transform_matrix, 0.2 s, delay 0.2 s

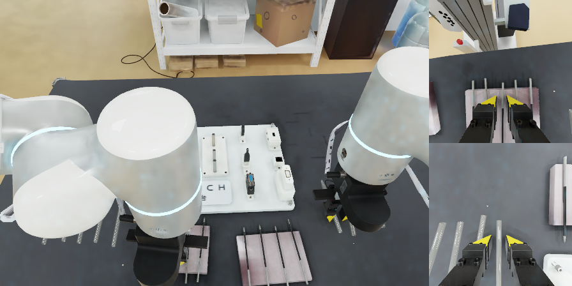R 484 -229 14, 0 0 -100, -6 100 0, 23. L 395 105 23, 0 -1 -100, 12 99 -1, 15. Camera 182 24 592, 66 0 -75, -1 -100 -1
right matrix: -0.998 -0.059 -0.004 0.484 -0.059 0.998 -0.005 -0.229 0.004 -0.005 -1.000 0.014; gripper: 0.023
left matrix: -0.993 0.117 -0.004 0.395 0.117 0.993 -0.006 0.105 0.003 -0.006 -1.000 0.023; gripper: 0.015

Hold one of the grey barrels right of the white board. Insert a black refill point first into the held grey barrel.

right matrix: -0.999 -0.051 -0.006 0.484 -0.051 0.999 -0.005 -0.229 0.006 -0.005 -1.000 0.013; gripper: 0.000
left matrix: -0.993 0.115 -0.005 0.396 0.115 0.993 -0.004 0.105 0.005 -0.005 -1.000 0.023; gripper: 0.009
